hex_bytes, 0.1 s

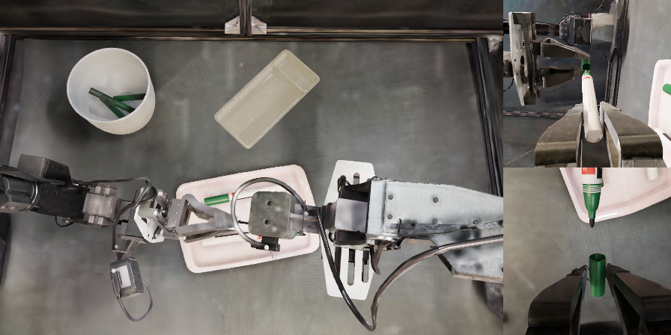R 123 570 52, 3 100 -1, 13 1 99, 14. L -22 580 67, 99 -2 -17, 0 100 -10, 12. Camera 703, 1 97 25, 100 -1 0

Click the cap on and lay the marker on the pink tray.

831803801800800800FFF800800800800800800FFF
